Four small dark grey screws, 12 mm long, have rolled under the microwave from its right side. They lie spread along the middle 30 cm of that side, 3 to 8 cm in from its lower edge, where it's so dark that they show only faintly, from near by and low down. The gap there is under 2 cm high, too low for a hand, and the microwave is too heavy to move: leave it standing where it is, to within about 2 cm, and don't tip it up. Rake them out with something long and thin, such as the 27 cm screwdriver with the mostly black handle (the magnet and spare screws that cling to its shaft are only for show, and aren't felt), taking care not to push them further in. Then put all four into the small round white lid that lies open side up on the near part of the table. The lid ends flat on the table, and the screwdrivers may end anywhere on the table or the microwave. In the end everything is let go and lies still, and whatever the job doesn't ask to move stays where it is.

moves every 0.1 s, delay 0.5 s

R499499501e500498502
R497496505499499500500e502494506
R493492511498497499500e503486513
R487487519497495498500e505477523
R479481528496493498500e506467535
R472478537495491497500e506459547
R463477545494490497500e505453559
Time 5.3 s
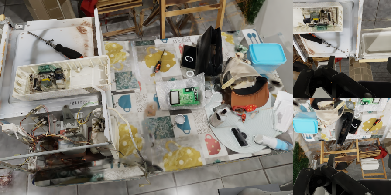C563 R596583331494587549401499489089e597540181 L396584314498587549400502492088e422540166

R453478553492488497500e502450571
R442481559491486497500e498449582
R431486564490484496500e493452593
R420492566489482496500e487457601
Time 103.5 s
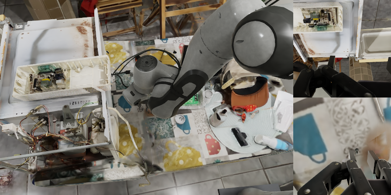C563 R506722347500600499598499482028e565566313 L396584314498587549400502492088e422540166

R497506502
R497505501
R498503501
hold
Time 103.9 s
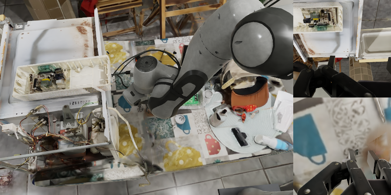C563 R506723347501600499598499482028e565567314 L396584314498587549400502492088e422540166

hold
hold
hold
R500499500501500501472
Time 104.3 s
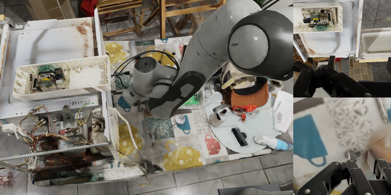C563 R505725347501600499598499483028e564568314 L396584314498587549400502492088e422540166

R501500500501500500472
R501500499500500500475
R501500498500500500484
R500500498500501500493
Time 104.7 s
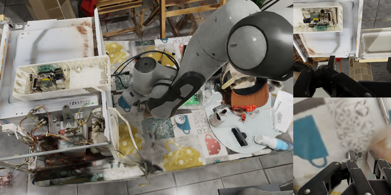C563 R505725347500600499598500483028e564569314 L396584314498587549400502492088e422540166

R500500498500501500495
R501489498500501500495
R501479498500501500495
R509462495500504500495
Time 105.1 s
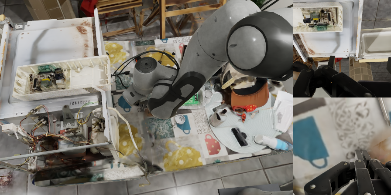C563 R505725348500600500599500483006e564569314 L396584314498587549400502492088e422540166

R517446492500508500495
R532452487499514500495
R545464483499519499495
R543477481498518499495
R545487479498519500495
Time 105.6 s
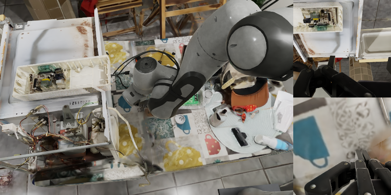C563 R505724348499600500599501483006e564568314 L396584314498587549400502492088e422540166

R545491479498521500495
R539491482499519500495
R541490483499519500495
R543489484500521499495
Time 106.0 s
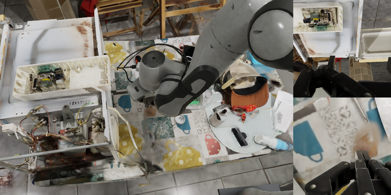C563 R511715347499600501596501472006e568558311 L396584314498587549400502492088e422540166

R537489486500518499495
R539489485500519499495
R539489485500519499495
R536490486500518499495
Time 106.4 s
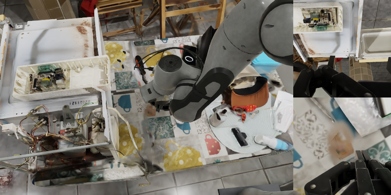C563 R524715342499600500589501455006e571554309 L396584314498587549400502492088e422540166

R532495488501516499495
R526498490501513499495
R521501491500511499495
R516502492500509499495
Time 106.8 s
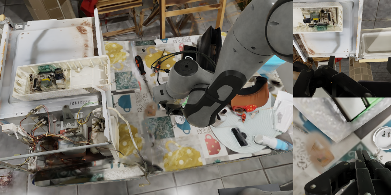C563 R535715338499600499580501440006e572551308 L396584314498587549400502492088e422540166

R511502495500507499495
R507505497500505499495
R503507498500504499495
R501509499
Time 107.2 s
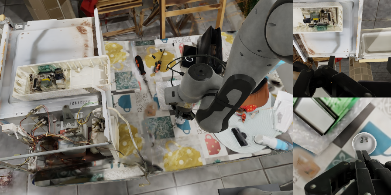C563 R545715335499600500570501429006e572550307 L396584314498587549400502492088e422540166

R500511500
R500512501
R499512503
R499510504
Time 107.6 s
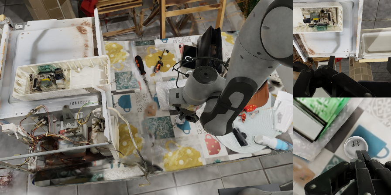C563 R549716334499600500566500425006e570550307 L396584314498587549400502492088e422540166

R499507505
R499505505
R499503505
R499503505
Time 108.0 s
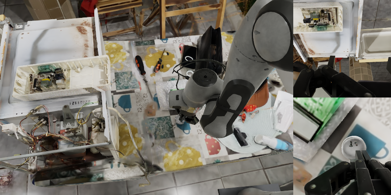C563 R549718332500600500566500425006e568551307 L396584314498587549400502492088e422540166

R499503505
R500503504
R500502502
hold
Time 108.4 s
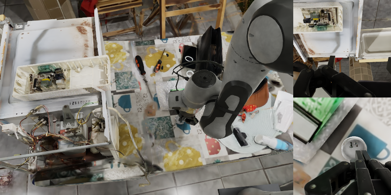C563 R549720332500600500566500425006e567553308 L396584314498587549400502492088e422540166

hold
hold
hold
hold
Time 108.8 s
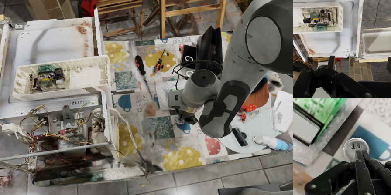C563 R548720333500600500564500423006e567553308 L396584314498587549400502492088e422540166

R501499500500499500522
R501499500500499500522
R501499500500499500521
R501499500500499500512
hold
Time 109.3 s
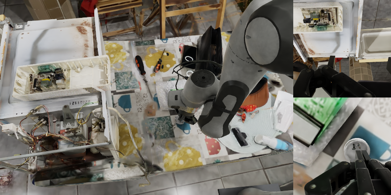C563 R548720334500600500564500423006e567554308 L396584314498587549400502492088e422540166

hold
hold
hold
hold
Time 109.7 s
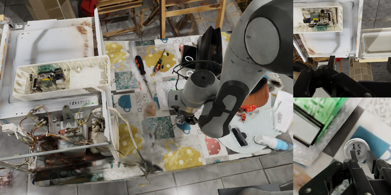C563 R548720334500600500564500423026e567554308 L396584314498587549400502492088e422540166

hold
hold
hold
hold
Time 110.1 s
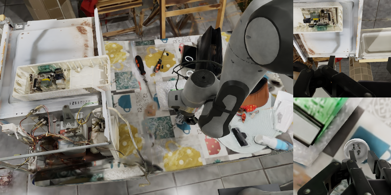C563 R548720334500600500565500424028e567553308 L396584314498587549400502492088e422540166

hold
R500489499
R500478499
R493473497500507500500
R485471493499514500500
R478477489499522500500
R473484485499526499500
R471490484499527499500
R470494484499528499500
R471496485499528499500
R472496486499529499500
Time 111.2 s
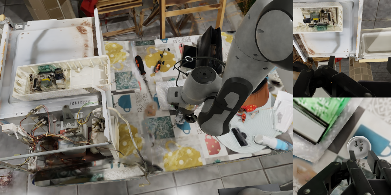C563 R546715335499600501559501420028e568550306 L396584314498587549400502492088e422540166

R473496487499529499500
R473496487499529499500
R473496488499529499500
R472496489499529499500
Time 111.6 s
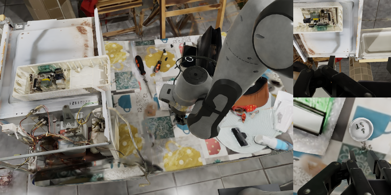C563 R538713332499600501537502407028e564547302 L396584314498587549400502492088e422540166

R471496490499529499500
R471496491499529499500
R470496491499529499500
R470497490498529499500
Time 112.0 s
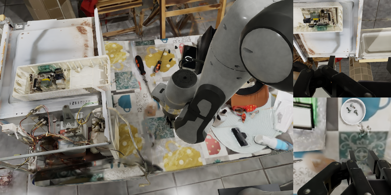C563 R530713329499600501511501401028e558547299 L396584314498587549400502492088e422540166

R469497490498529499500
R469498490498529499500
R471501491499527499500
R474505491499523499500
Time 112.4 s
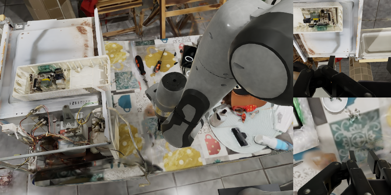C563 R523712326499600501483501401028e552547295 L396584314498587549400502492088e422540166

R479508492499519498500
R487512495499513498500
R493515498499509498500
R497517500499506498500
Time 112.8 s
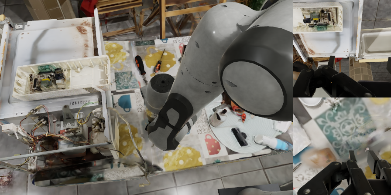C563 R514712324499600501457501410028e548547292 L396584314498587549400502492088e422540166

R499518502499504498500
R498517502499504499500
R497517501500503499500
R497514501500503499500
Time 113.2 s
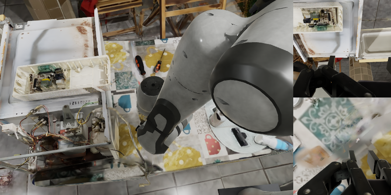C563 R508712322499600501444500417028e544548289 L396584314498587549400502492088e422540166

R497511501500503500500
R496508501500503500500
R496506501500503500500
R496506501500503500500
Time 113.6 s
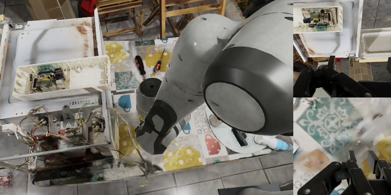C563 R509715322500600500442500418028e542550290 L396584314498587549400502492088e422540166

R497506501500503500500
R497506500
R497505499
R498503499
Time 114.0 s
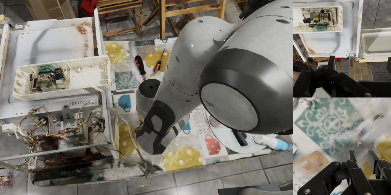C563 R509717322500600500442500418028e542552290 L396584314498587549400502492088e422540166

R498501499
hold
hold
hold
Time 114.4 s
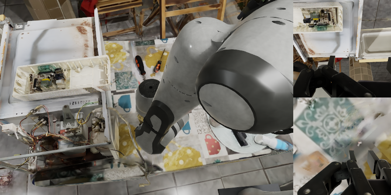C563 R509718322500600500441500420028e541552291 L396584314498587549400502492088e422540166

hold
hold
hold
hold
